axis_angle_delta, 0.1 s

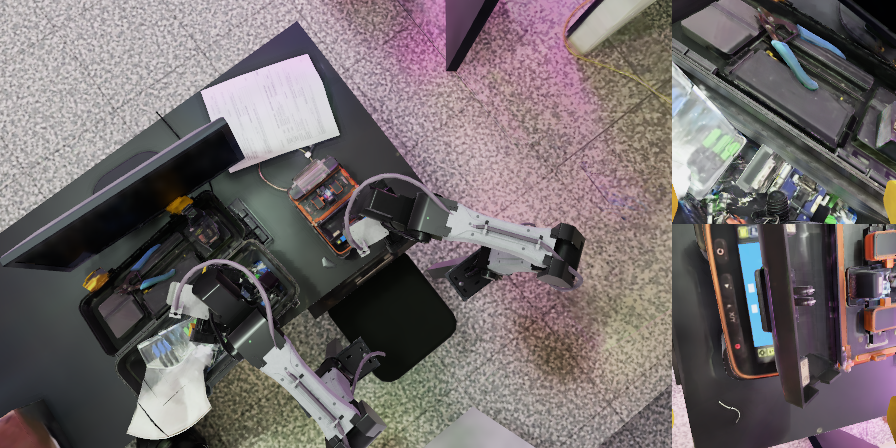R 244 -53 176, 28 19 -94, 96 -4 28, 94. L 305 334 259, 47 43 -77, 67 -74 0, 93. Camera 168 108 1429, 9 -7 -99, -59 -81 0

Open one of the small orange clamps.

right position: 4.0 0.9 1.6; rotation: -0.30 0.13 0.94 1.5
left position: 0.0 0.0 0.0; rotation: 0.84 -0.24 0.48 0.1; gripper: 9.4
